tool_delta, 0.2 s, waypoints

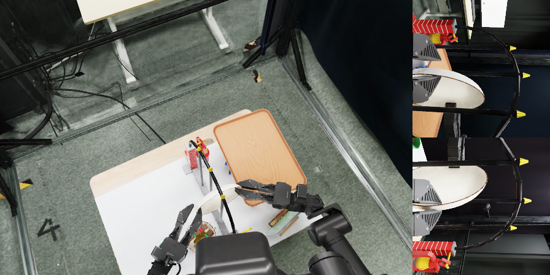R 90 1119 348, -98 1 20, 20 0 98, 10. L -61 1115 271, 45 1 89, 89 -2 -45, 23. Camera 1359, -2 90 44, 100 2 0

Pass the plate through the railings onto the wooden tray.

R502498501501501500490 L497498482501499500501
